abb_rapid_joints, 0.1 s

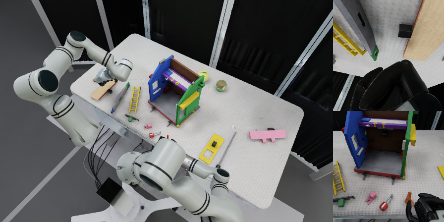R joints 4 -101 51 -71 142 74 -32, 232 -93 63, 71 34 -62, -49 86 -9, 31, tips -17 96 111, -33 122 134, -29 87 77, -41 86 60, -60 81 54. L joints -62 -87 -34 -88 -59 105 11, 354 351 78, 64 -12 -76, -6 98 -20, 20, tips 16 95 109, 41 113 137, 36 84 80, 48 85 63, 64 81 53. Camera -136 -338 976, 46 31 -83, 57 -82 0
T_ROB_R: MoveAbsJ [3.6,-101.1,50.8,-70.6,141.7,73.9,-32.0], vmax, fine, tool0;
T_ROB_R: g_MoveTo 30.5;
T_ROB_R: Set_thumb [-16.6,95.7,111.3];
T_ROB_R: Set_index [-32.5,122.0,134.3];
T_ROB_R: Set_middle [-28.6,86.8,77.4];
T_ROB_R: Set_ring [-40.9,86.2,60.0];
T_ROB_R: Set_little [-59.8,80.8,54.3];
T_ROB_L: MoveAbsJ [-62.1,-87.0,-33.6,-87.7,-59.0,104.5,11.0], vmax, fine, tool0;
T_ROB_L: g_MoveTo 20.5;
T_ROB_L: Set_thumb [15.7,95.4,109.1];
T_ROB_L: Set_index [41.0,113.0,136.6];
T_ROB_L: Set_middle [35.6,84.5,80.5];
T_ROB_L: Set_ring [48.5,85.2,63.2];
T_ROB_L: Set_little [64.0,80.8,53.0];

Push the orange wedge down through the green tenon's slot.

T_ROB_R: MoveAbsJ [4.3,-103.4,50.7,-65.5,142.3,77.0,-33.6], vmax, fine, tool0;
T_ROB_R: g_MoveTo 37.9;
T_ROB_R: Set_thumb [-16.4,96.0,110.8];
T_ROB_R: Set_index [-32.5,121.3,134.1];
T_ROB_R: Set_middle [-28.6,86.8,77.3];
T_ROB_L: MoveAbsJ [-62.1,-87.1,-33.1,-87.4,-58.8,104.5,11.3], vmax, fine, tool0;
T_ROB_L: g_MoveTo 25.9;
T_ROB_L: Set_thumb [15.4,95.8,108.2];
T_ROB_L: Set_index [41.0,112.8,136.5];
T_ROB_L: Set_little [64.1,80.8,53.1];
